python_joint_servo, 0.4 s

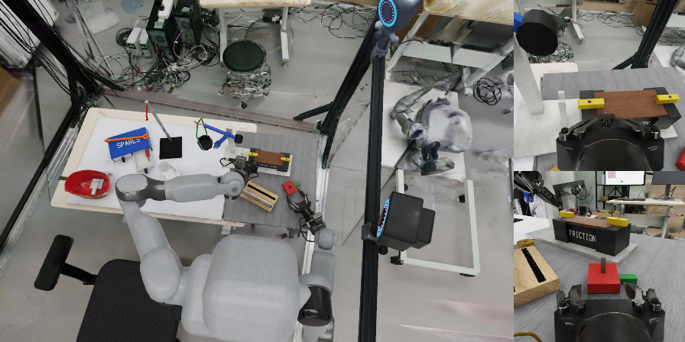R joints -84 77 42 104 2 -9 -41, 448 -190 34, 78 50 -37, 54 -84 0, 66. L joints -13 -53 67 -108 -114 4 -56, 564 14 132, 68 -24 -70, -19 -97 14, 0. Camera 62 -32 1294, 36 2 -93, 10 -99 1
right.servo_j([-1.465, 1.339, 0.726, 1.809, 0.036, -0.152, -0.709])
right.gripper.move(0.066)
left.servo_j([-0.228, -0.921, 1.175, -1.890, -1.990, 0.075, -0.973])
left.gripper.move(0.000)

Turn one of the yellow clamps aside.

right.servo_j([-1.578, 1.272, 0.778, 1.913, 0.129, -0.165, -0.703])
left.servo_j([-0.236, -1.048, 1.139, -1.718, -2.157, 0.129, -1.084])
